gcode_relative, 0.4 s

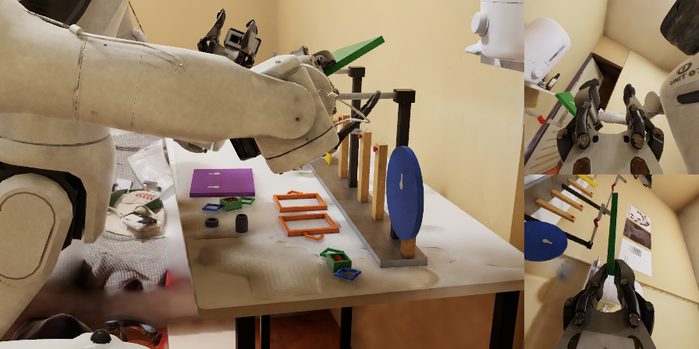R 378 -270 321, 31 95 0, -45 15 88, 11. L 284 15 374, 26 -45 85, -91 18 37, 41. Camera 215 -1115 445, 10 95 -29, 99 -10 0

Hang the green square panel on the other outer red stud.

T1 G91 G1 X11.4 Y23.7 Z40.2 A-2.9 B-5.2 C5.0 S0.0
T2 G91 G1 X0.3 Y0.4 Z-0.1 A0.0 B0.0 C0.0 S39.6
